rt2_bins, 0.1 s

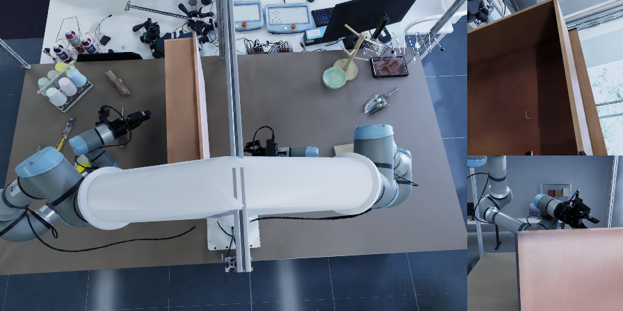R 222 -40 393, 14 96 -24, 99 -14 0, 48. L 433 339 402, 53 -81 -27, -7 -36 93, 49. Camera -170 -5 1633, 31 -1 -95, -6 -100 0

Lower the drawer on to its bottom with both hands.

0 128 128 128 128 128 128 115 122 115 131 107 132 125 114
